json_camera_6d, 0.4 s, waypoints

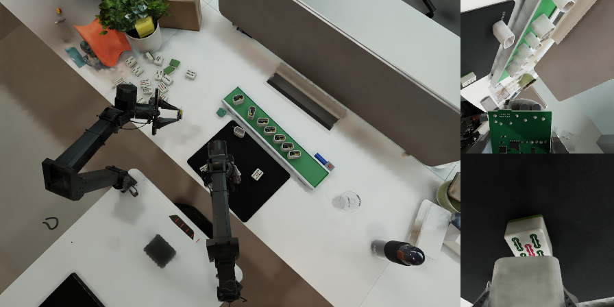R 13 74 1003, 29 17 94, -31 -92 25, 46. L -202 -147 940, 92 3 40, 21 -88 -42, 38. Camera 1071, 0 -24 -97
{"right": {"position": [0.013, 0.074, 1.003], "rotation": [-0.908, 0.362, 0.211, -0.307, -0.917, 0.254], "gripper": 0.046}, "left": {"position": [-0.202, -0.147, 0.940], "rotation": [-0.340, -0.469, 0.815, 0.210, -0.882, -0.421], "gripper": 0.038}}

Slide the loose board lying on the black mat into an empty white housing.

{"right": {"position": [0.048, 0.158, 0.990], "rotation": [-0.858, -0.162, 0.488, 0.305, -0.924, 0.229], "gripper": 0.035}, "left": {"position": [-0.202, -0.146, 0.940], "rotation": [-0.340, -0.469, 0.815, 0.211, -0.883, -0.420], "gripper": 0.026}}
